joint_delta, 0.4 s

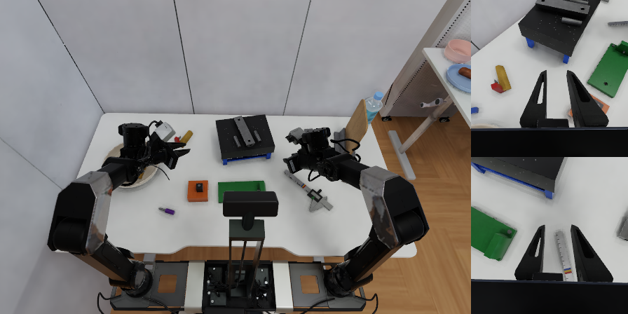R joints 21 96 -60 10 7 -8, 359 -174 114, 59 34 -74, 50 -86 1, 34. L joints -7 91 -53 -4 -38 24, 358 181 168, 56 -68 -47, -78 -63 -1, 27. Camera -133 22 853, 56 -1 -83, 0 -100 1

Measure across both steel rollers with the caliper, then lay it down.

R408424638469582403499 L500500500500500500499
